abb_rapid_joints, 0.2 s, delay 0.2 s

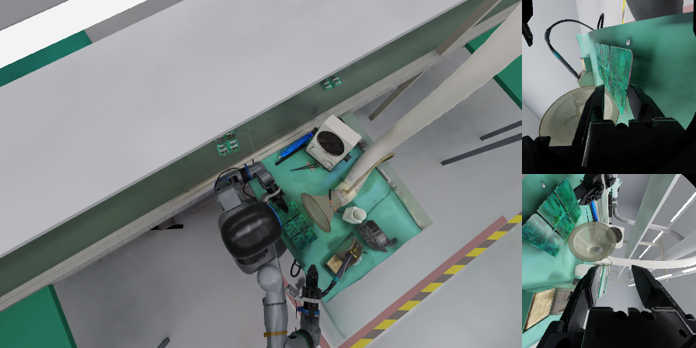R joints 83 -80 -36 -17 -59 -34 -69, 123 -208 192, 62 77 -12, 2 14 99, 47. L joints -6 29 -4 -8 51 -75 -43, 165 12 49, 5 -88 -48, -4 48 -88, 31. Camera 43 7 1073, 11 18 -98, 85 -52 0
T_ROB_R: MoveAbsJ [83.5,-80.2,-36.2,-17.4,-58.7,-33.7,-69.5], vmax, fine, tool0;
T_ROB_R: g_MoveTo 46.8;
T_ROB_L: MoveAbsJ [-6.4,29.0,-3.6,-8.3,50.9,-75.4,-42.6], vmax, fine, tool0;
T_ROB_L: g_MoveTo 30.9;

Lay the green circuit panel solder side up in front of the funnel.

T_ROB_R: g_MoveTo 47.5;
T_ROB_L: MoveAbsJ [-6.9,31.1,-6.9,-8.0,54.5,-72.4,-41.4], vmax, fine, tool0;
T_ROB_L: g_MoveTo 35.9;
